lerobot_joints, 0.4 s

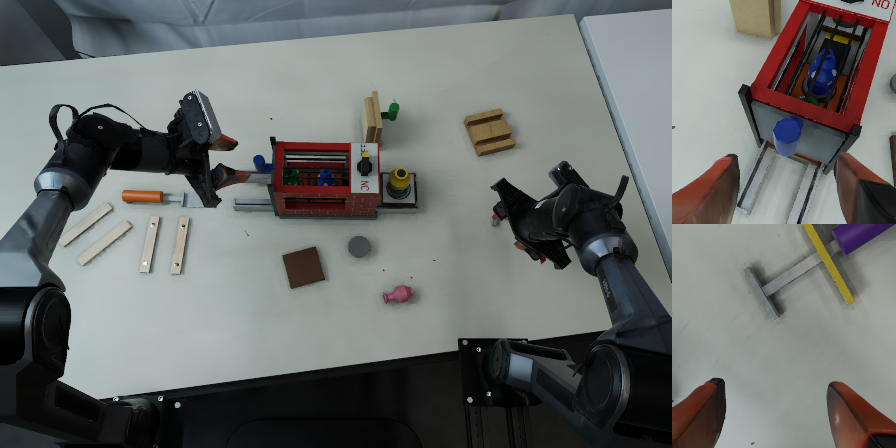R joints -18 76 -34 9 42 35, 223 -352 103, 24 0 -97, -84 -51 -21, 51. L joints -1 106 -72 -55 56 98, 374 94 169, 17 -69 -70, -97 -24 1, 50. Camera 6 -2 869, 32 -7 -94, -14 -99 2
{"right_j1.pos": -18.1, "right_j2.pos": 75.9, "right_j3.pos": -34.1, "right_j4.pos": 8.6, "right_j5.pos": 42.0, "right_j6.pos": 35.1, "right_grip.pos": 51, "left_j1.pos": -0.6, "left_j2.pos": 105.8, "left_j3.pos": -71.5, "left_j4.pos": -54.6, "left_j5.pos": 56.0, "left_j6.pos": 97.8, "left_grip.pos": 50}

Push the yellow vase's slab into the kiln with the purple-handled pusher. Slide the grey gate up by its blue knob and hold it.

{"right_j1.pos": -29.3, "right_j2.pos": 83.1, "right_j3.pos": -40.1, "right_j4.pos": 10.0, "right_j5.pos": 47.2, "right_j6.pos": 43.1, "right_grip.pos": 50, "left_j1.pos": -0.6, "left_j2.pos": 105.8, "left_j3.pos": -71.5, "left_j4.pos": -54.6, "left_j5.pos": 56.0, "left_j6.pos": 97.8, "left_grip.pos": 51}
